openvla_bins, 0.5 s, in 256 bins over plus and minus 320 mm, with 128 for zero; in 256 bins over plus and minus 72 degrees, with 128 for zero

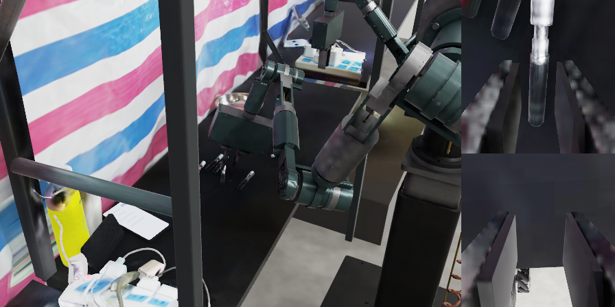R 294 -286 1710, -2 85 53, 48 -46 75, 20. L -9 31 1396, -34 79 51, 94 28 18, 15. Camera 816, 1 -84 -54

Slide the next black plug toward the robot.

128 128 128 128 128 128 64 127 128 129 128 128 129 48
